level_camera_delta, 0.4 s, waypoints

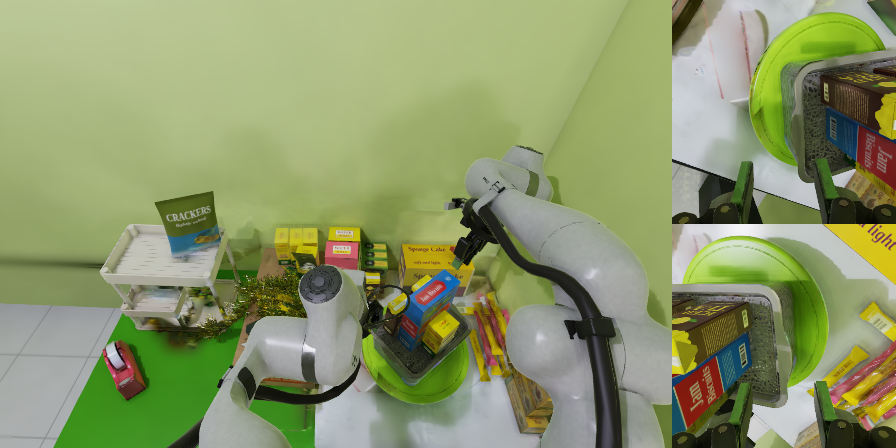R 359 774 619, -28 93 -23, 75 37 55, 48. L 72 768 396, 27 94 23, 76 -35 55, 47. Camera 1073, 1 71 70, 100 -1 0

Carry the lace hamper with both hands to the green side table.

R506496491501498502499 L519500502499497496501
